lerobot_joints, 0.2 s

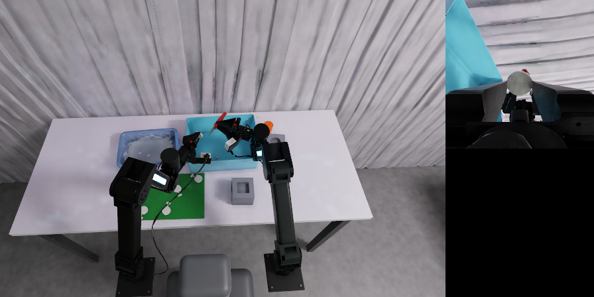R joints 4 151 92 78 -66 -75, 545 -42 205, 30 94 13, 8 12 -99, 26. L joints -20 122 49 70 12 99, 488 44 204, 85 -52 -3, -4 -13 99, 35. Camera -165 -30 1096, 55 -3 -83, -3 -100 1
{"right_j1.pos": 4.1, "right_j2.pos": 151.3, "right_j3.pos": 91.9, "right_j4.pos": 77.8, "right_j5.pos": -65.8, "right_j6.pos": -74.6, "right_grip.pos": 31, "left_j1.pos": -20.1, "left_j2.pos": 122.1, "left_j3.pos": 49.4, "left_j4.pos": 69.6, "left_j5.pos": 11.7, "left_j6.pos": 99.2, "left_grip.pos": 42}

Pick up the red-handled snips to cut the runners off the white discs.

{"right_j1.pos": 4.1, "right_j2.pos": 151.3, "right_j3.pos": 91.9, "right_j4.pos": 77.8, "right_j5.pos": -65.8, "right_j6.pos": -74.6, "right_grip.pos": 30, "left_j1.pos": -17.2, "left_j2.pos": 118.1, "left_j3.pos": 47.2, "left_j4.pos": 63.4, "left_j5.pos": 12.7, "left_j6.pos": 100.0, "left_grip.pos": 0}
